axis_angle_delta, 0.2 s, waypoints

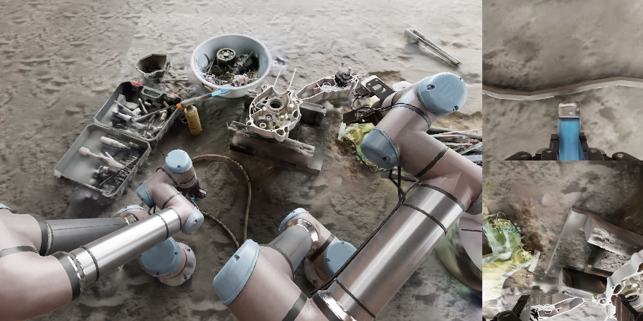R 373 -325 419, 49 2 -87, -3 100 1, 88. L 261 235 39, 0 0 -100, 25 97 0, 21. Camera -112 14 1028, 49 3 -87, 3 -100 -1

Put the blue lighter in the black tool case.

left position: 4.3 2.6 1.9; rotation: 0.00 0.00 1.00 7.0; gripper: 0.0
